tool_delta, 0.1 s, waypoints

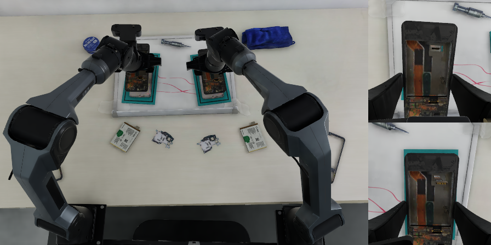R 79 781 454, -2 97 24, 99 -1 12, 69. L -151 747 446, 1 95 33, 100 0 -3, 69. Camera 847, -1 94 33, 100 1 0

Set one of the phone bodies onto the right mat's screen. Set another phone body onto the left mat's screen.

R496500525500489500489 L500500500499499500489
